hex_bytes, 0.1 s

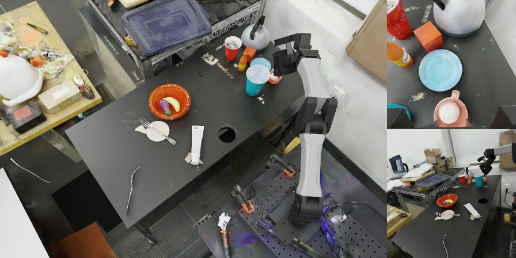R 384 1001 796, -22 79 57, 93 0 36, 39. Camera 1071, 1 89 46, 100 -1 0

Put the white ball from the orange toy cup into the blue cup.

7F17FC81080080080079D
